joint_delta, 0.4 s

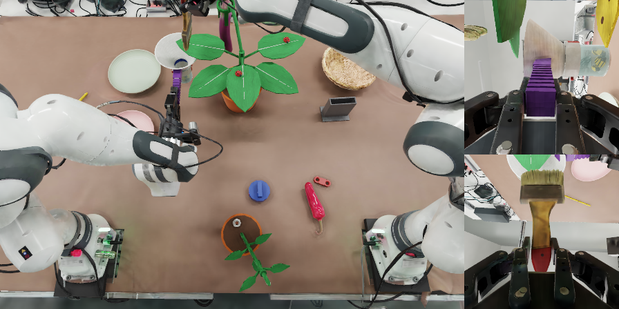R joints 47 25 -1 -75 37 143 124, 543 146 497, 19 77 -61, -98 17 -10, 30. L joints -50 13 -10 -153 123 92 -77, 444 221 226, 100 -4 6, 6 -1 -100, 23. Camera -84 17 1053, 35 1 -94, 0 -100 -1

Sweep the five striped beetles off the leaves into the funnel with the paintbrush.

R509372492345448484466470 L500500500500500500500477
